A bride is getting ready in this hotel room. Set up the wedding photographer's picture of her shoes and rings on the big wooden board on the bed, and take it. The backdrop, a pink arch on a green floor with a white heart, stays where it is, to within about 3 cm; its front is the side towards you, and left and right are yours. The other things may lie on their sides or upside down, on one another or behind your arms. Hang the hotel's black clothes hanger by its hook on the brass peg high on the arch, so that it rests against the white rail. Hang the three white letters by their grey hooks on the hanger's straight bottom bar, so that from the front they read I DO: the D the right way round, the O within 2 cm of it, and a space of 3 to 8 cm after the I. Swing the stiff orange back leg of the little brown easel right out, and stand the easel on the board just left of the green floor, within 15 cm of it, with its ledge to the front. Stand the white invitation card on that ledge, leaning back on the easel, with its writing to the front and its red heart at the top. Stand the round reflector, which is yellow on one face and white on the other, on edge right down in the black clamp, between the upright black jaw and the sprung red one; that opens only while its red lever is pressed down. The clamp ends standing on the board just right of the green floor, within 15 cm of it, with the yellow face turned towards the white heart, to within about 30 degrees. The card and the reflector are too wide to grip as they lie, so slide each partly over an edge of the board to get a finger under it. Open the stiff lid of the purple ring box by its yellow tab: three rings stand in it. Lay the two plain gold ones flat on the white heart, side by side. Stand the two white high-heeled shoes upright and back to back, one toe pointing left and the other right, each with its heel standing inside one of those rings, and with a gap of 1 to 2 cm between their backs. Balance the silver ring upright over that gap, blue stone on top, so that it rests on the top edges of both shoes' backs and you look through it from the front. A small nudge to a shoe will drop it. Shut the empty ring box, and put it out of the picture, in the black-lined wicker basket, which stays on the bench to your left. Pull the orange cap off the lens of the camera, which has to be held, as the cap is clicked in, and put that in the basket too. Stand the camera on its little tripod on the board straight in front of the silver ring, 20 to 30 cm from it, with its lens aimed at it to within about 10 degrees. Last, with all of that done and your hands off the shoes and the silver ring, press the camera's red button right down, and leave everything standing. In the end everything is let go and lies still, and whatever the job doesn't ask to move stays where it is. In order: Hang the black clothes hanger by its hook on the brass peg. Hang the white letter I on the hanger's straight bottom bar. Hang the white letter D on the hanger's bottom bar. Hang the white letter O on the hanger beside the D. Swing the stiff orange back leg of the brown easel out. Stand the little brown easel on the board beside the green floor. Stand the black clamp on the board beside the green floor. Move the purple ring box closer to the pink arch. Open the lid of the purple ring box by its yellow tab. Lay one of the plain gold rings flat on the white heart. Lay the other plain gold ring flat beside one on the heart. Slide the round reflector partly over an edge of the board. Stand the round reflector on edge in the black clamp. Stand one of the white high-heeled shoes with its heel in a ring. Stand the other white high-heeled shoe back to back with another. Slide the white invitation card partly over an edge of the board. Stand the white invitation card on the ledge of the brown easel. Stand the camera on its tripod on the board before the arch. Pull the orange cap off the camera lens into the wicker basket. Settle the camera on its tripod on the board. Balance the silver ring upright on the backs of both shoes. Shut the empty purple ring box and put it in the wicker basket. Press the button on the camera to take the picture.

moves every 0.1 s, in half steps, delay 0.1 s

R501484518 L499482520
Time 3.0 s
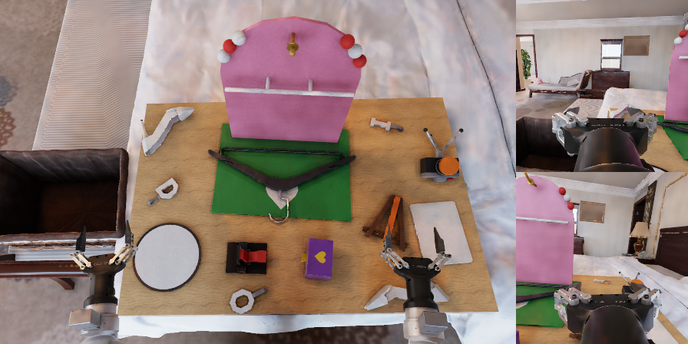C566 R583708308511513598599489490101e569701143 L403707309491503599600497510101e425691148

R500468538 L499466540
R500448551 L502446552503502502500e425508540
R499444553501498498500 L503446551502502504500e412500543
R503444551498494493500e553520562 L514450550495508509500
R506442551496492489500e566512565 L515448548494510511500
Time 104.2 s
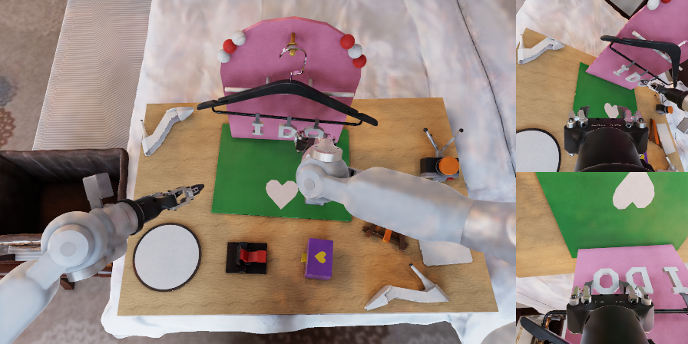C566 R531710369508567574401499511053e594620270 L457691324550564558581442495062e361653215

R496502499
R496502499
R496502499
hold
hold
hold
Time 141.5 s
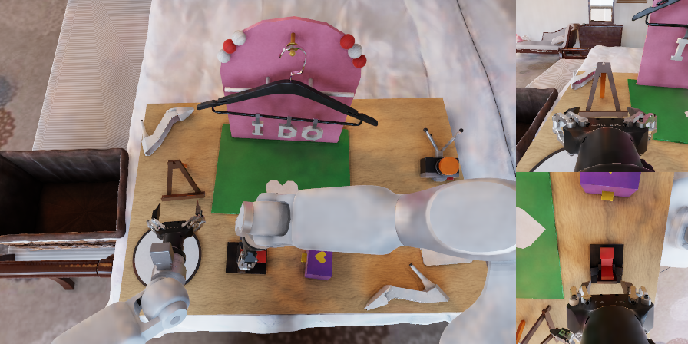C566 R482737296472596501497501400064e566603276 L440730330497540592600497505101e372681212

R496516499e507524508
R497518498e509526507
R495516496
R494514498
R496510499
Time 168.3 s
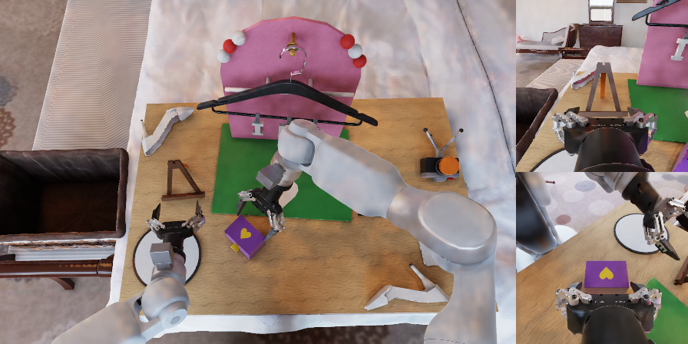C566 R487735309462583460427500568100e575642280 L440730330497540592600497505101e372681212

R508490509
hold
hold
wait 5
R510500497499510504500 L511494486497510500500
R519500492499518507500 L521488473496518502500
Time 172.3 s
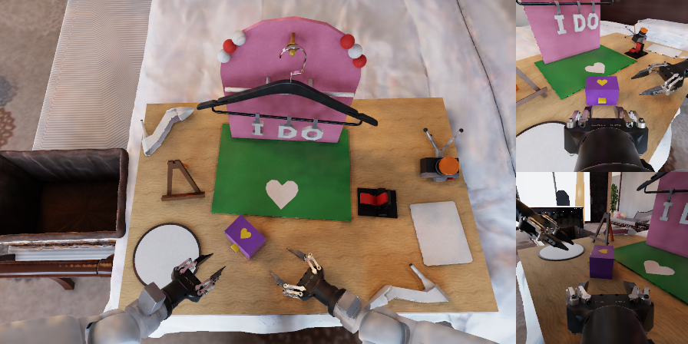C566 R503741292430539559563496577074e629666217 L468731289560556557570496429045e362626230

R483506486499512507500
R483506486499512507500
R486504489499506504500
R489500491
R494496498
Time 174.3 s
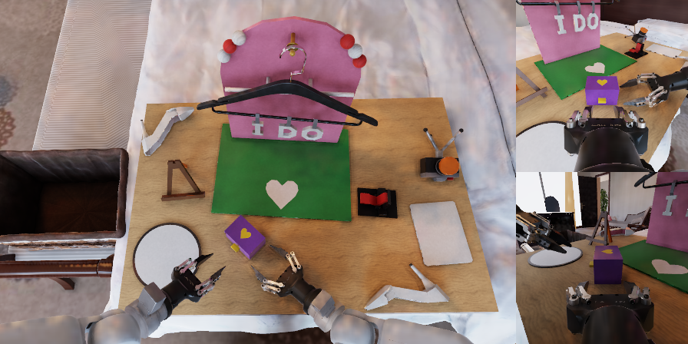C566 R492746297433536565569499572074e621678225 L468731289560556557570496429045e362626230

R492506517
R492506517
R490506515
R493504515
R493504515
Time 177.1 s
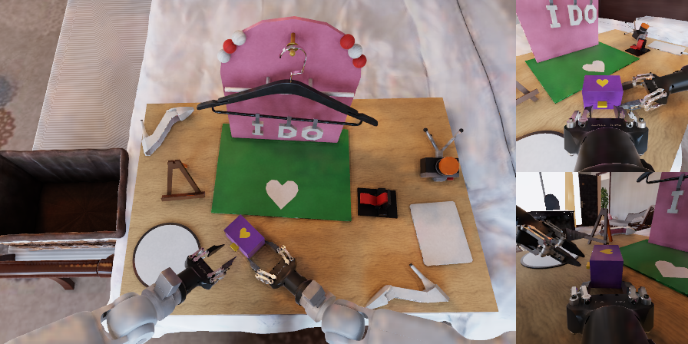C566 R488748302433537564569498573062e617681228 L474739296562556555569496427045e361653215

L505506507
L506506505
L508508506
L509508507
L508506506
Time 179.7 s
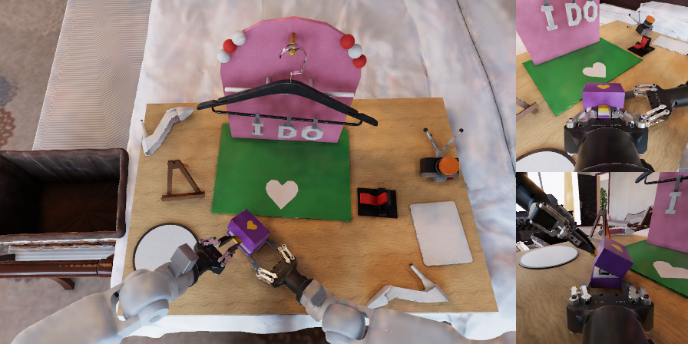C566 R489748303434537565569497572062e617681228 L480732303556566550569496428022e365666217

R492500491 L534466527500502500490e515524545
R490500490 L533472529499502502490
R489500488 L532480528
R489498488 L532488528497500500490e516508561
R489498488 L529496525494498501490e508480580
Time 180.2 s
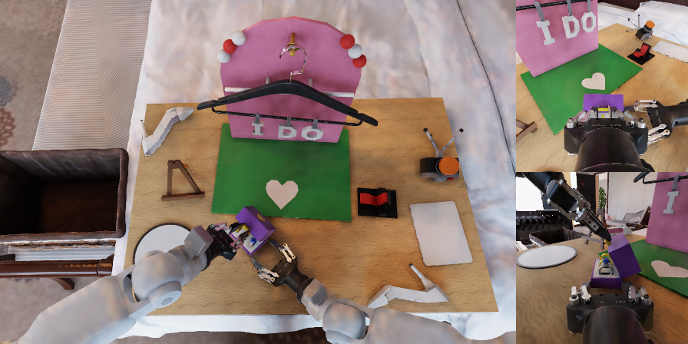C566 R490748303434537566570497571062e617681228 L487725310555567549569496428022e370674226

R489498488 L527504524495500503490
R489498488 L524508521495502503490
R489498488 L516510512e508482547
R489498488 L511514509496500505490e509486537
R489498488 L509516507496500505490
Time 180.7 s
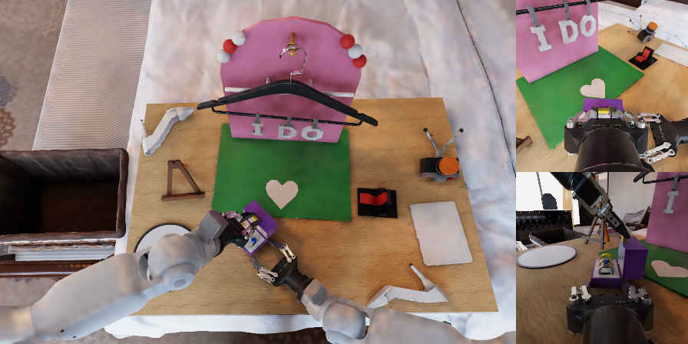C566 R490748303434537566570497571062e617681228 L493724315554569548569496428022e373671241

R489498488 L509518507495500503490
R489498488 L506520505493500502490
R489498488 L505520504495500503490
R489498488 L503522502495500503490e506484528
R489498488 L503524502495500503490e506482528
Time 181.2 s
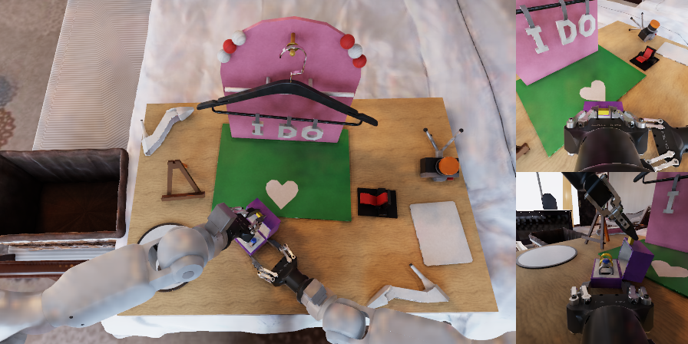C566 R490748303434537566570497571062e617681228 L496725318553571547569496428022e375671247

R489498488 L498522499495500503490
R489498488 L497518495
R489498488 L495518493
R489498488 L493518492
R489498488 L493518492
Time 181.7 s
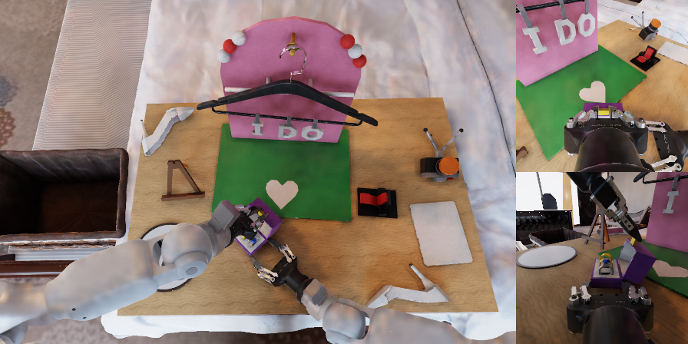C566 R490748303434537566570497571062e617681228 L497726319553571546569496428022e376669251

R489498488 L493518492
R489498488 L493518492
R489498488 L493518492
R489498488 L493518492
R489498488 L493518492496500502522
R489498488 L493518492496500502522
R494498495 L495510496496500502516
L498496503
L499496504
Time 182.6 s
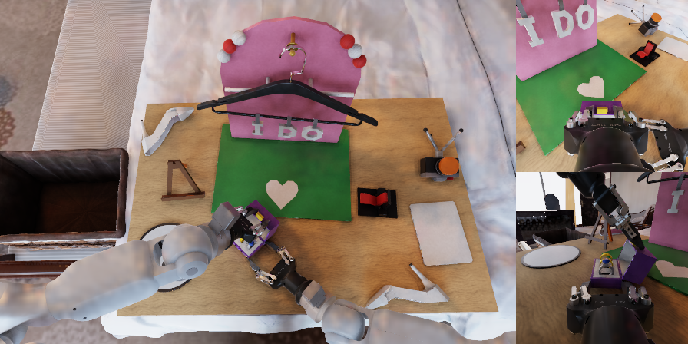C566 R488748302433537564569498573062e617681228 L496729318552573544569495428042e376669250

L500496503
L500496503
L492486497
L486476489
R500500503500500500516 L476458476
R500500503500500500516 L471448466e465434480
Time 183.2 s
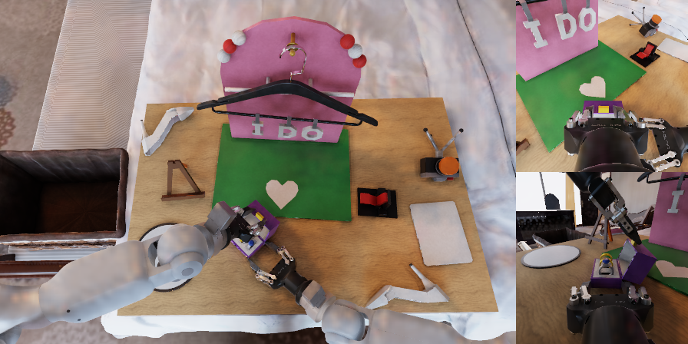C566 R488748302433537564569498573063e617681228 L494726316552573544569495428042e374666249

R500500503500500500513 L481462479e476442491
R511496493 L482470478
R517490485 L477466471
R514492488 L485472480
R516486482 L498488493
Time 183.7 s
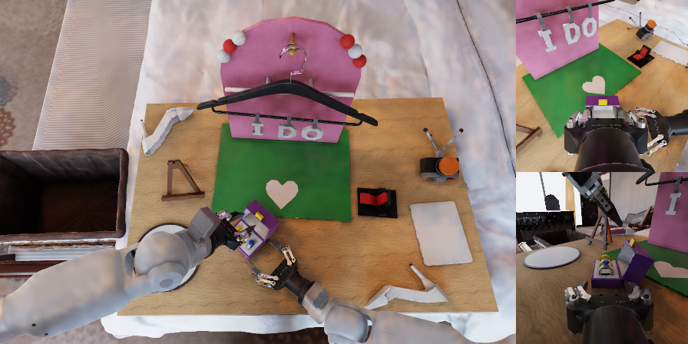C566 R489747301433537564569498573077e619680227 L488716311551573545569495428042e368654244

R522480479 L502498497e499480507
R525480479 Le498478509
R518486484
R514488486 L501504496
R512490489
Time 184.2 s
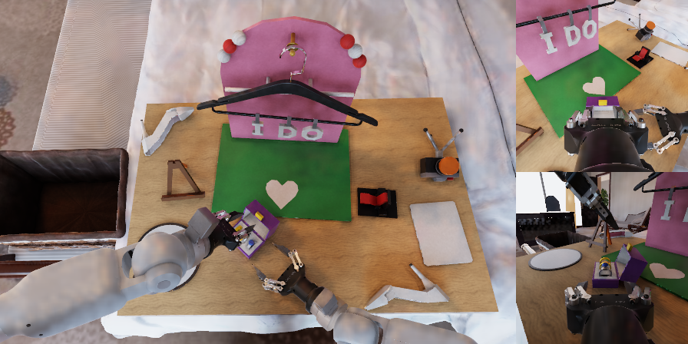C566 R494742297433537564569498573077e623675223 L488715310552573545569495428042e367651244

R512492489
R510494487 Le499480507
R510494487 Le499478507
R510492490
R509494492
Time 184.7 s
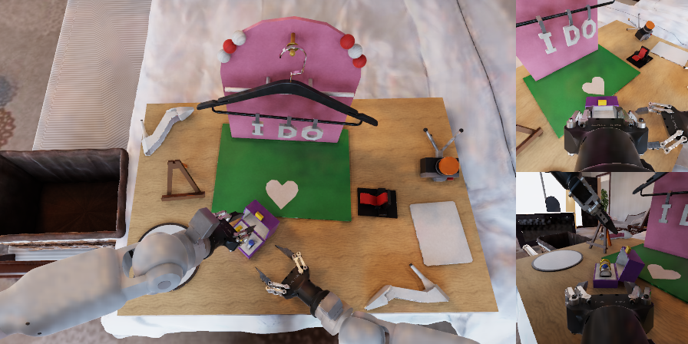C566 R496739295433537564569498573077e625673221 L488715310552573545569495428042e367649245

R505498494
R502502494
R502504497
R502504497
R502504497
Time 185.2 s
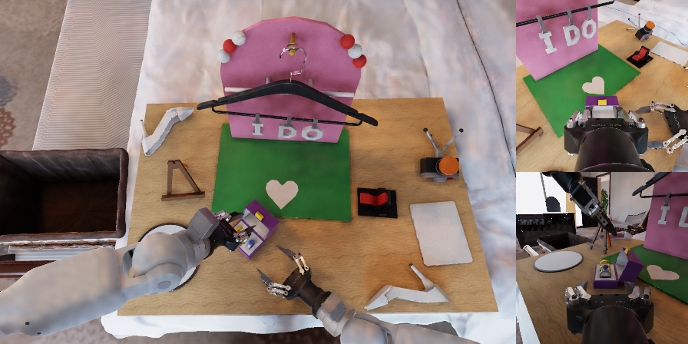C566 R496738294433537564569498573077e626672220 L488715310552573545569495428042e367649245

R502504497
hold
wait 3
R520482501 L497500500501508498500
R540462501 L495500503501518498500
R555452505 L486504512502520501500
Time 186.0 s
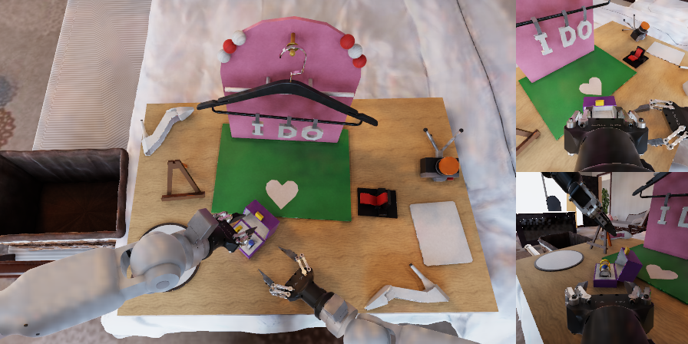C566 R499737293433537564568498573077e627669218 L488715309555572542565494424042e367648244

R557448505 L484506513502520501500
R555450505 L483506512500520500500
R556452506 L482506513500520500500
R559452506 L482506516502520501500
R563452507 L483506515502522501500
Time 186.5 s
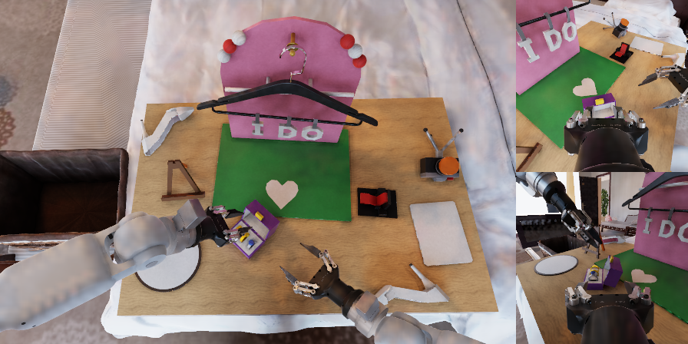C566 R512725293432538563568499573077e634655207 L486716310563572529547494412042e365645241

R542468505 L487504513502512501500e501486506
R542470505 L486506514502512501500e501486508
R552466503 L488506508500520500500
R568460508 L485508516500522500500
R546472506 L489506514500514500500
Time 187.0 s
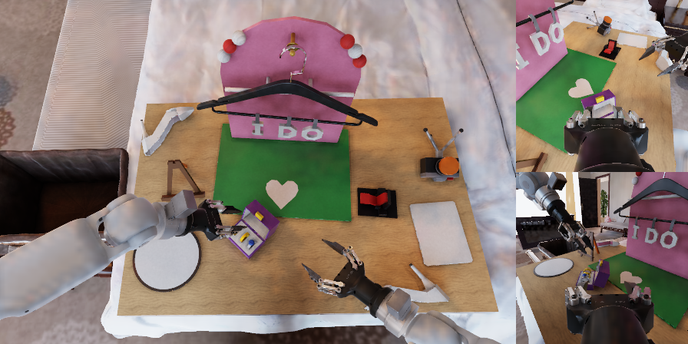C566 R525717293432538563568499573077e637644195 L483717311568572517530494405042e365643242

R546474506 L489508514502512501500
R554470502 L490508510502520501500
R573468507 L487508513500522500500
R551480507 L489506514501512498500
R552482508 L487508513500514500500
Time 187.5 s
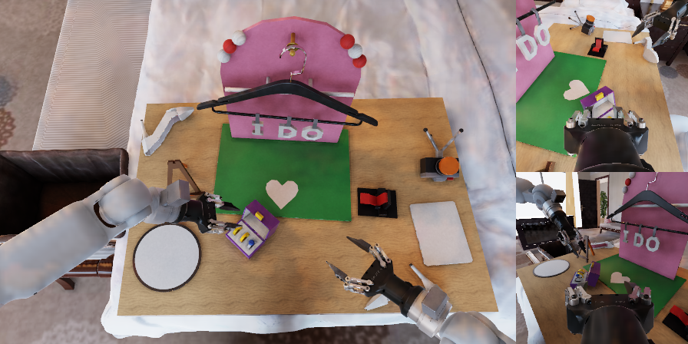C566 R538711293432537563568499573077e637635184 L481718313570571506514495401042e367643246

R560480504 L488512508500524500500
R575480508 L486510517503522500500
R571484508 L482514516502526501500
R568486508 L483516515500532500500
R546492506 L488512518500520500500
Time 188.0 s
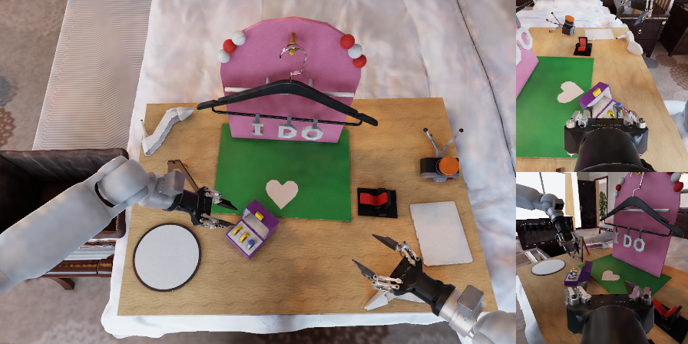C566 R552706293432537563568499573077e635630177 L478720314570570490490495401042e370645252

R521496506 L485514519502520501500
R505496504e501492506 L483514512503532500500
R502496504e501492506 L481518518501534498500
R501504498 L479520519500534500500
L481522521500534500500
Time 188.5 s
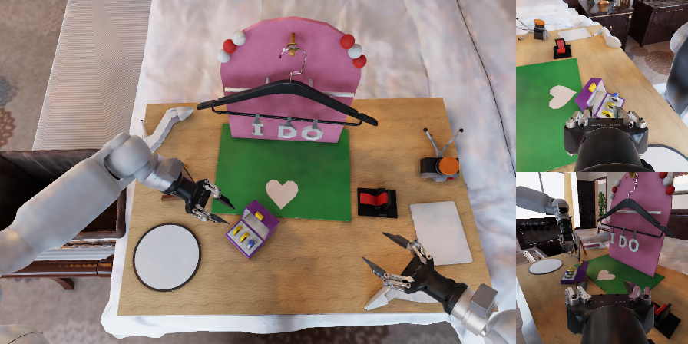C566 R556706294433537564568498573077e635628176 L473724316566569471463496407042e377647263

L485518519502532501500
L488514516502520501500
L492510514500516500500
L490512510500518500500
L494512511500520500500
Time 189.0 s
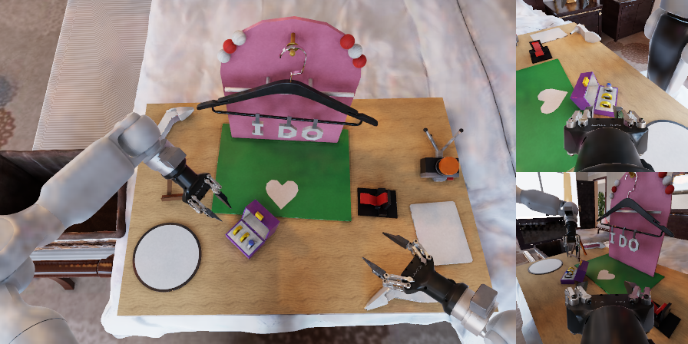C566 R557706294433537564568498573077e635627176 L470727318557569456441496419042e386649273

L497508508500512500500e524480527
L498508509500512500500e526476528
L488512508502518501500
L495508506502510501500
L495504506
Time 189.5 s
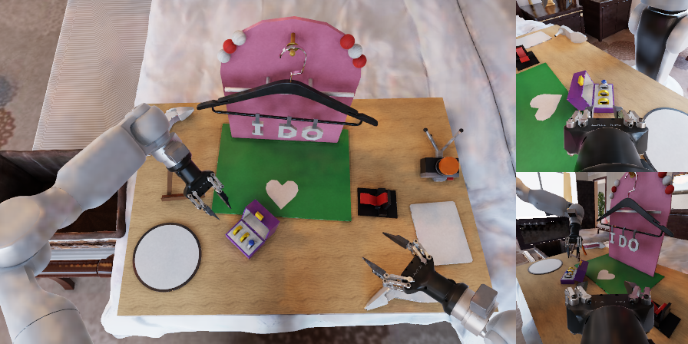C566 R557706294433537564568498573077e635627176 L469729320550569448430497429042e394647280

L499502504
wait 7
L512518489498502499500
L520536478
L515528478
L513522480e508490506
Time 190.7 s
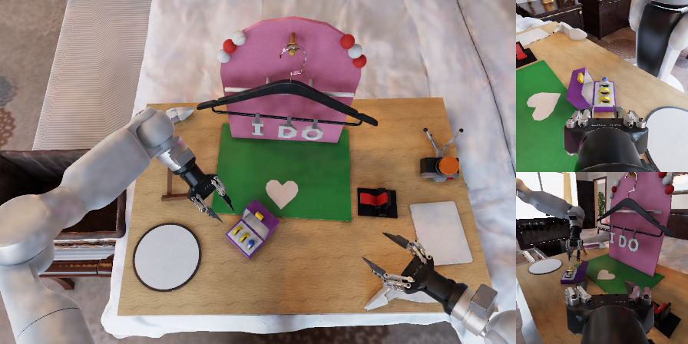C566 R557706294433537564569498573077e635627176 L470733318550569448430497429042e395648281

L519522482e510488510
L516524477499504502500
L514518483
L510514487
L507512488
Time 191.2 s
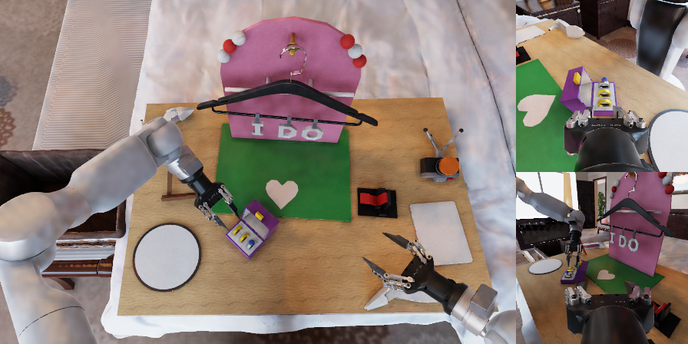C566 R557706294433537564569498573077e635627176 L474738315549569447429497429042e396647282

L509512489e508490506
L510512487e509488507
L507508488
L509506489
L508506493
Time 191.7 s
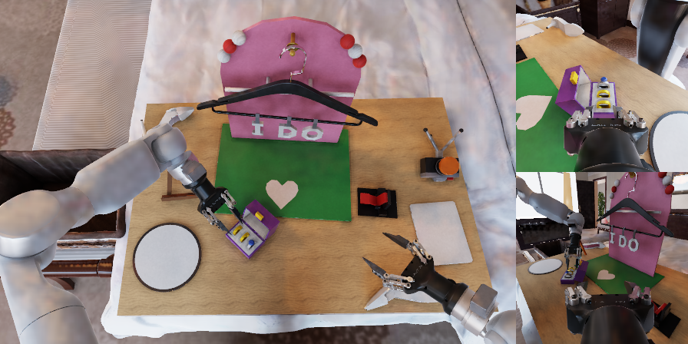C566 R557706294433537564569498573077e635627176 L476741313549569447429496429042e397646283

L504504495500502500479
L501502496500502500479
L500500497498500499485
L501500498498500499490
L501500498500500500490
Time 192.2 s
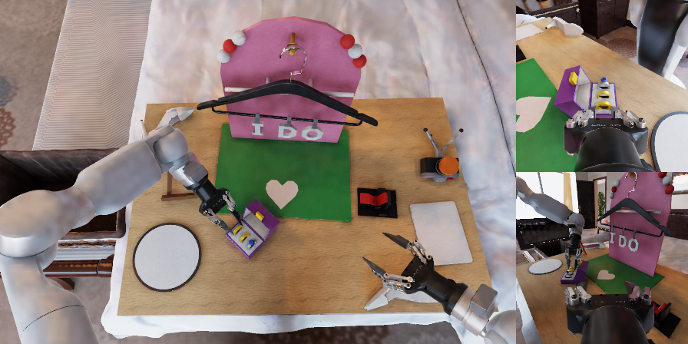C566 R557706294433537564569498573077e635627176 L476742312549569447429497430032e398646283

L501500498500500500490
hold
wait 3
L500484500
L500468500502502501490
L503452505510506503490
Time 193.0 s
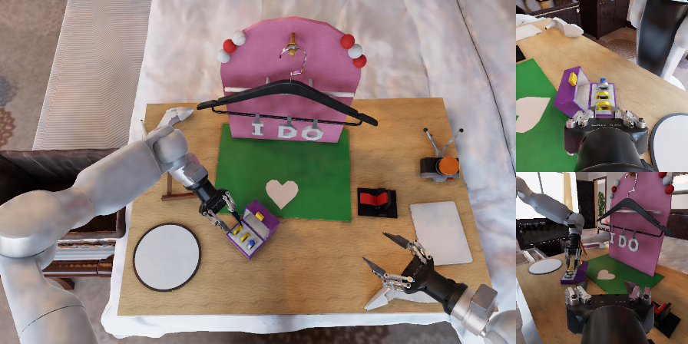C566 R557706294433537564569498573077e635627176 L476741312549569447429496430032e397645283

L508446509516508505490
L516444512523510506490
L519448515529514508490
L525454517533516511490e498440499
L529458521535516510490e506442502
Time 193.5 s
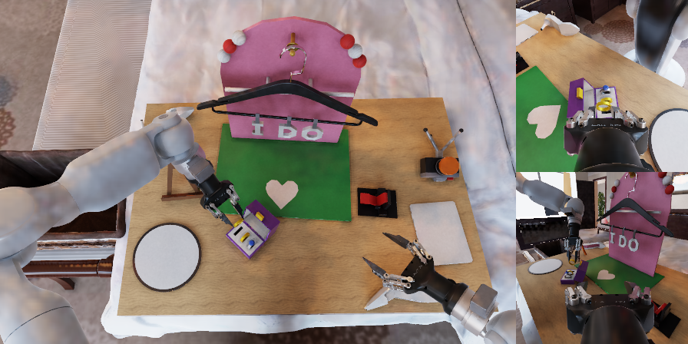C566 R557706294433537564569498573077e635627176 L478729315539581457423503436032e394636281

L529466521536518513490
L532470520534518512490
L540474524534518512490
L540478527534516512490
L544484528534518512490
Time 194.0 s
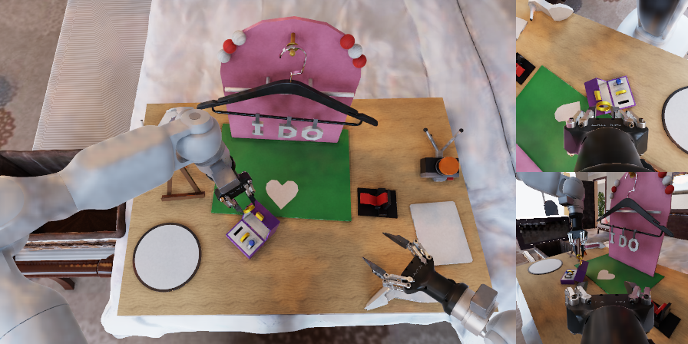C566 R557706294433537564569498573077e635627176 L486723321525595481415512450032e398625283

L543488529534518515490
L543494529534516515490
L545496530534516512490e539492521
L542502528533518513490e542498521
L547506527533518511490
